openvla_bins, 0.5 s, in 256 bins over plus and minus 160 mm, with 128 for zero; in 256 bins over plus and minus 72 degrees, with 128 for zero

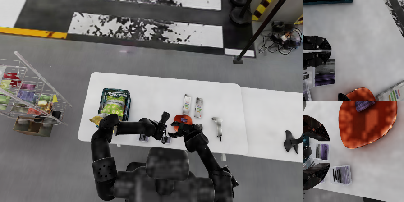R 145 211 1410, -57 10 82, -34 88 -34, 56. L 33 166 1419, -5 -11 99, 88 46 10, 2. Camera 1457, 1 -37 -93

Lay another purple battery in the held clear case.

162 109 143 143 134 60 148 128 128 128 128 128 128 0
